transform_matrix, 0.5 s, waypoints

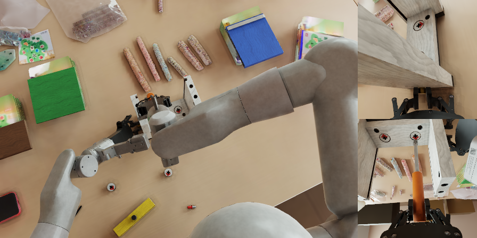R 460 31 210, 60 0 -80, -1 100 -1, 20. L 454 98 34, 41 -67 -62, -87 -8 -49, 13. Camera 130 64 1126, 27 -9 -96, -32 -95 0
right matrix: -0.801 -0.007 0.598 0.460 -0.011 1.000 -0.002 0.031 -0.598 -0.008 -0.801 0.210; gripper: 0.020
left matrix: -0.280 -0.867 0.411 0.454 -0.736 -0.081 -0.672 0.098 0.616 -0.491 -0.616 0.034; gripper: 0.013

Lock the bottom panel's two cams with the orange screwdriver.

right matrix: -0.802 -0.011 0.597 0.459 -0.013 1.000 0.001 0.032 -0.597 -0.007 -0.802 0.211; gripper: 0.000
left matrix: -0.280 -0.867 0.412 0.455 -0.736 -0.081 -0.672 0.099 0.616 -0.491 -0.615 0.035; gripper: 0.028
